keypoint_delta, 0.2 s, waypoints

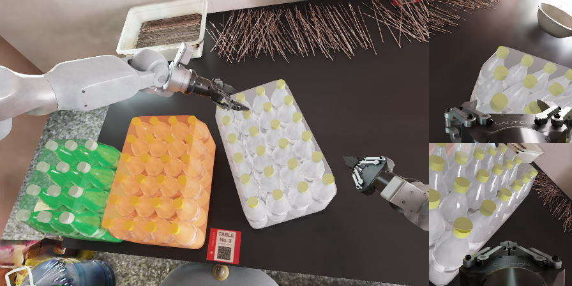R 203 655 264, -30 62 72, 62 -45 64, 0. L -44 642 471, 77 64 0, 29 -35 -89, 101. Camera 858, -18 87 46, 98 21 0

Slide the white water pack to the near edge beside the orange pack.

R481508479493504494493505495 L502502494499500497501502497
